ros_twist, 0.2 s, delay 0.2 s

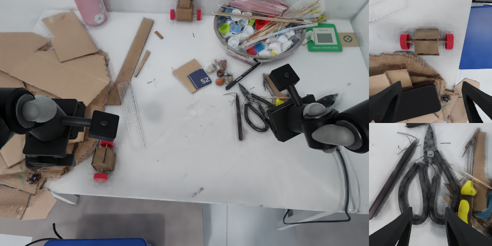R 586 -34 45, 50 29 -81, 51 -86 1, 37. L 449 378 125, 1 0 -100, -100 -4 -1, 70. Camera 274 135 575, 47 6 -88, 8 -100 -3

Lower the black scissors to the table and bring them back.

right_twist: {linear: {x: 0.015, y: 0.013, z: -0.042}, angular: {x: 0.00, y: 0.00, z: 0.00}}
right_gripper: {position: 0.037}
left_twist: {linear: {x: 0.000, y: 0.000, z: 0.000}, angular: {x: 0.00, y: 0.00, z: 0.00}}
left_gripper: {position: 0.071}
